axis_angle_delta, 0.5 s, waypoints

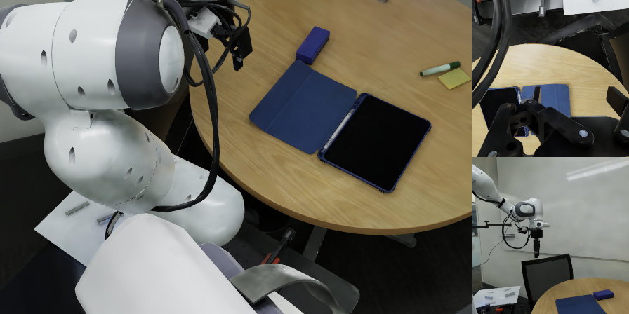R 355 150 277, -3 -11 -99, 10 99 -11, 88. Camera -333 -362 1120, 48 34 -81, 57 -82 0

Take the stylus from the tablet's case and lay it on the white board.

position: 4.3 -11.5 -10.1; rotation: 0.39 0.25 -0.89 38.2
